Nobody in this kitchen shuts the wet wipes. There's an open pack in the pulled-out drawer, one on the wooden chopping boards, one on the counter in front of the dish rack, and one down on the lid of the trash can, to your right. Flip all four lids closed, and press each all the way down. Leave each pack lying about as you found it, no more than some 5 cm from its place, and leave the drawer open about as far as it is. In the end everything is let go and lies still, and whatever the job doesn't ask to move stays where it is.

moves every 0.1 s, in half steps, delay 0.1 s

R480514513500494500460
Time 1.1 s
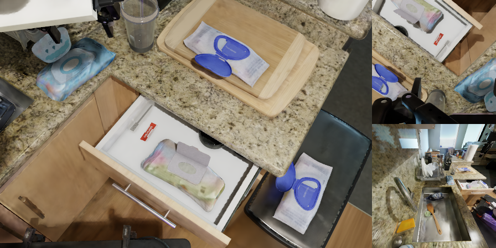C561 R465621355519598510402520496089e447561230

R462528526498488501460
R424552552499472503460
R396572575499458506460
R375590590498440508460
R366598598498430511460
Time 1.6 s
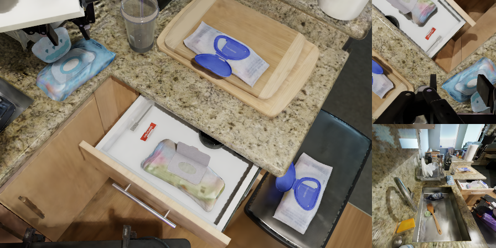C561 R452630363517598512404519480043e448560236

R363598600498424511460
R364598602498422511467
R369590599498428511477
R371584599498436511487
R394564589498452508500
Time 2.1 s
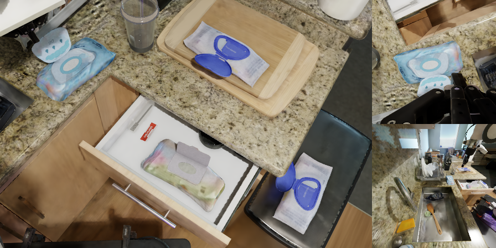C561 R427649379505599514422513439000e446560253

R415550577500464507500
R446526556501478504500
R470506537501488504500
R484492523502492503500
R490488517503494505500
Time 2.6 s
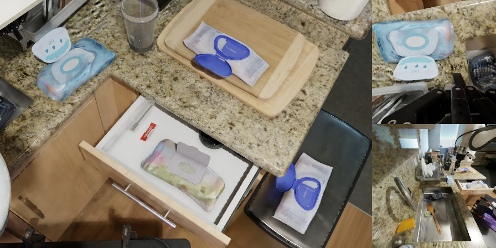C561 R418656387502599513430511429000e443562265

R491488511503496505500
R491490508501496504500
R493492507
R496496505
hold
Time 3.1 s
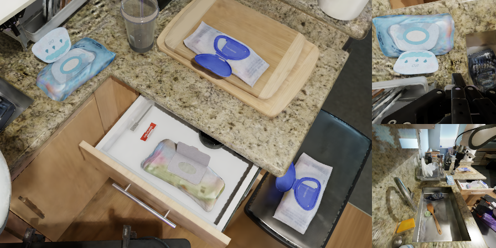C561 R417655388500599514432511428000e443562265

hold
R503504501
hold
hold
hold
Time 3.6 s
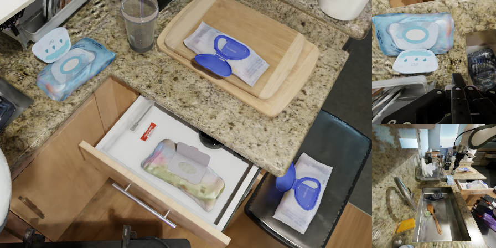C561 R417655388500599514432510428000e443562266

hold
hold
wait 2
R476528518502500499500
R453560541
R436604570508502494500
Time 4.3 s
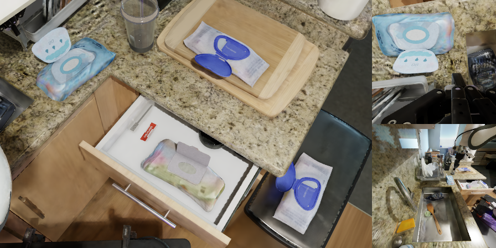C561 R415657389500599514433510427000e442563269

R428638590514504488500
R445658593516506484500
R460662587518504483500
R485632571514504488500
R504602555510504490500
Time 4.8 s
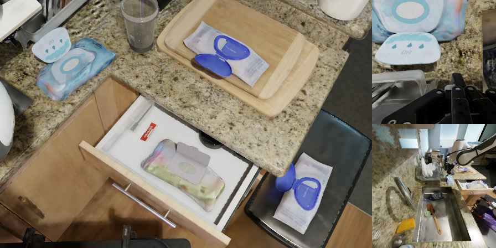C561 R406681401504598520433517428000e437569284

R522558540508504494500
R536528531508504494500
R553494515508504494500
R569472502507502496500
R589472488507500496500
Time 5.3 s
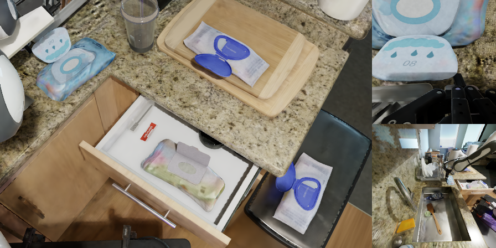C561 R410692406506598521432519429000e437574292

R604476478507498496500
R611500471505498497500
R610522469
R588536469
R569544470
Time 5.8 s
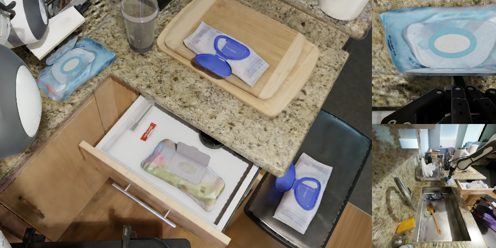C561 R431693406508597522432522430000e442573291

R540540473
R520536479
R508534487
R503532491
R503530493
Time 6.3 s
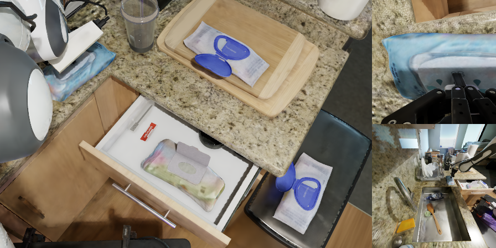C561 R437699404508597522432521430000e444573292

R503526493
R503524493
R502524492
R502524492
R502524492
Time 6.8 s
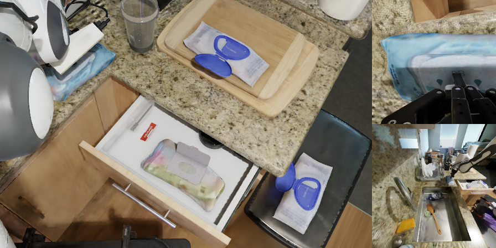C561 R437700404507597523432522430000e444574292

R502524492
R502524492
R502524489
R502524489
R502524489
R502524489
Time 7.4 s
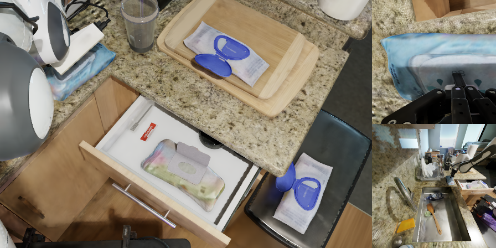C561 R437700404507597524432522430000e444572290

R502524489
R502524489
R502524489
R503502483
R504480478
R522452451499508503500
R539424423500516507500
R570406390501532516500
R591396363502542521500
R605406344502552525500
R609418337502558528500
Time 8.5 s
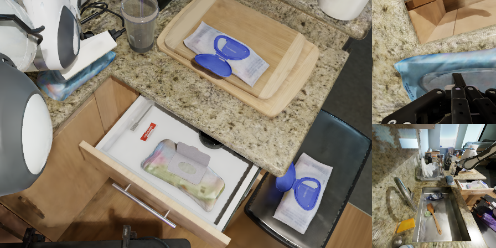C561 R447691395503597524420517443000e447567280

R606434339504562531500
R602446344504564534500
R599458353504564534500
R597466362505564535500
R599472368505564535500
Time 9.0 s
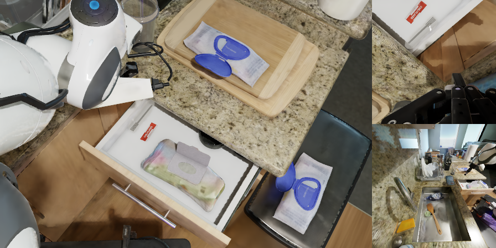C561 R473681370495596528401499485000e451560256

R602478373506566537500
R608488378506564537500
R612496383506564537500
R610508399505554533500
R607518415506546530500
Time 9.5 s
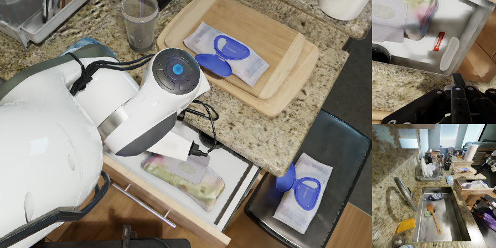C561 R498681349489593535406479527000e454560243

R582524442504532524500
R562526463502522518500
R532520486501510512500
R510510500498504508500
R497502507499500506500
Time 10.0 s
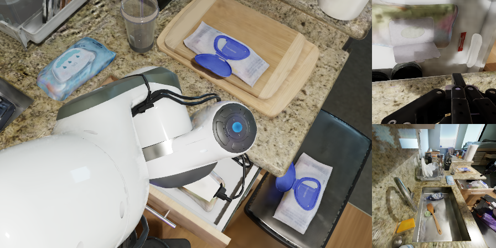C561 R512685341487591540414470541000e456560243

R491498508
R488494508
R488494508
R490494507
R492496506
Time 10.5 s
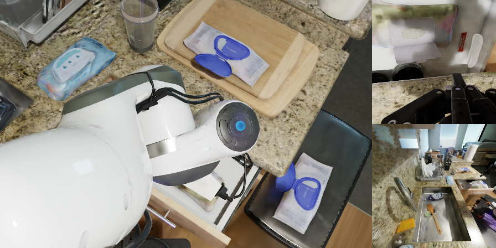C561 R511685341486591539414469541000e457560244

R496498501
hold
hold
hold
hold
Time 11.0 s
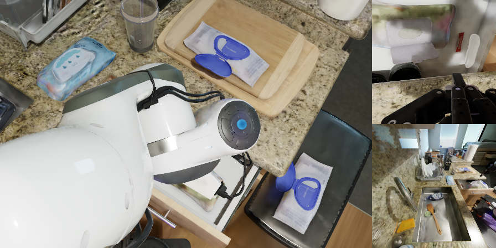C561 R511685342485591539414468541000e458560245

hold
R525530515
R549562530
R571608548
R589648560495498496500
R575662565491496494500
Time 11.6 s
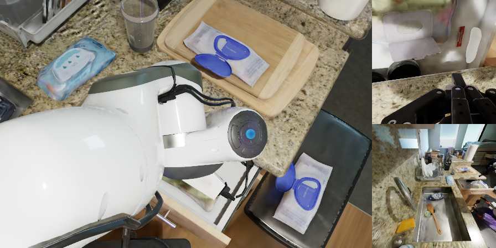C561 R515691345483588544416464541000e460561254

R560666563488496493500
R534638550488496493500
R515610536492496496500
R498568501495496496500
R490534471
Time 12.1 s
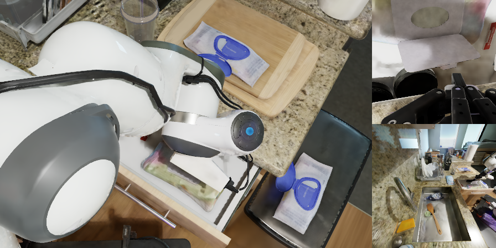C561 R521714354485591539415468541000e463571285

R482516442
R474510423
R474526419
R475538420
R482540437
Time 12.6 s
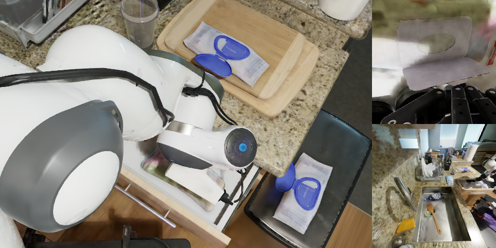C561 R518720347483590539415467540000e464572287

R487542453
R493542464
R497542471495500496500
R502540474495500496500
R503540476495500496500
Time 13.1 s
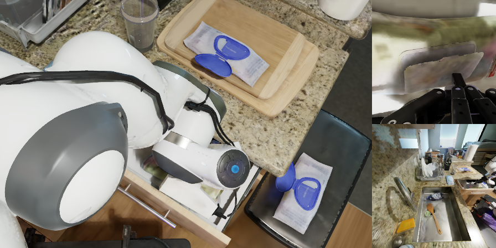C561 R515724343483589541415466540000e465573288

R503536476495500496500
R505530479493500497500
R505524482493500497500
R505524482493500497500
R505524482493500497500
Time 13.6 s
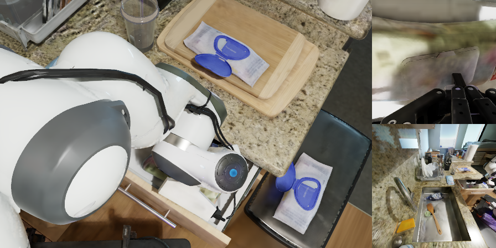C561 R515726342483589541415466540000e465573289

R505524482493500497500
R505524482493500497500
R504524481492500496500
R504524481492500496500
R504524481492500496500
R504524481492500496500
R504524481492500496500
R504524481492500496500
R505498482492500496500
R506472484492500496500
R511424505497498492500
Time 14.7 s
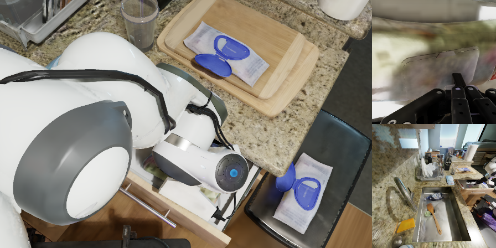C561 R515726342483590541415466540000e465573288

R515378529500496490500
R518340563509494484500
R520320583515490483500
R519322596518488480500
R521332599517488479500
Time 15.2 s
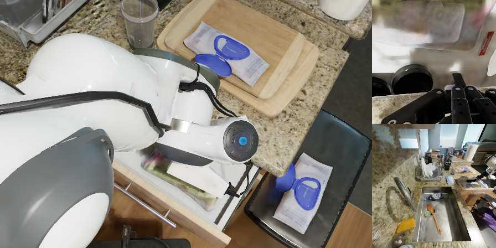C561 R520703354488589544409472531000e462566276

R525344601516486477500
R527352605515486475500
R531356610515486475500
R533360613516486477500
R531364610513488479500
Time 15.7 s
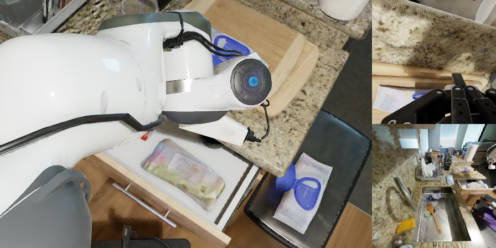C561 R525677373494584553404481519000e460563267

R529370606510490483500
R521394585507492488500
R516418566503496493500
R511458538
R506486520
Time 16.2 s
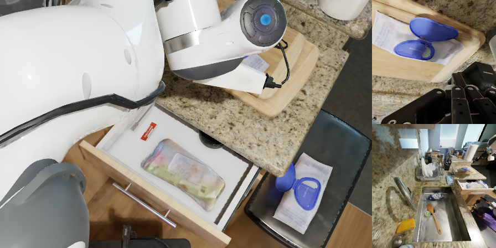C561 R529654391498579561401490511000e459563268

R503502508494502499500
R501508502493502500500
R500504500
hold
hold
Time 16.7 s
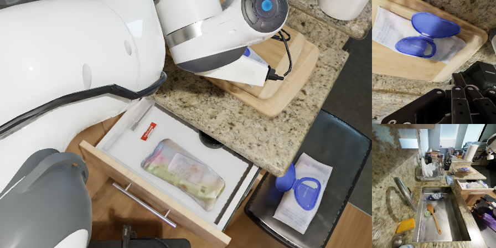C561 R530654392499581558401491512000e459564270

hold
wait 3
R503532476
R508566451
R513614431
R521650421
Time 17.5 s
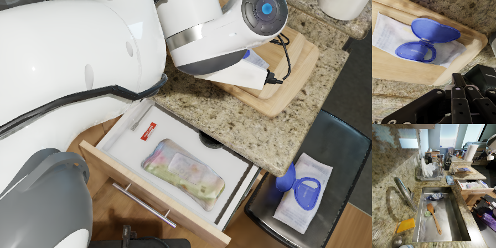C561 R530660388497582558401488512000e460564272

R526668442504500495500
R525676466503500493500
R522652504502500492500
R520630533500500490500
R522590550499500488500
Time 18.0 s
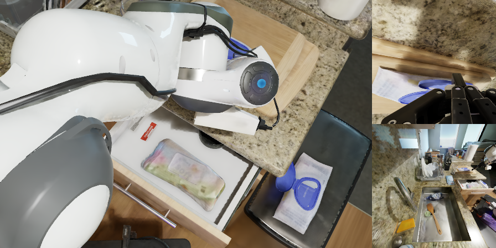C561 R530688382494581558402486511000e463569281

R523560559502502489500
R525518555502502489500
R526486550505502489500
R531452546503504491500
R533430545503504493500
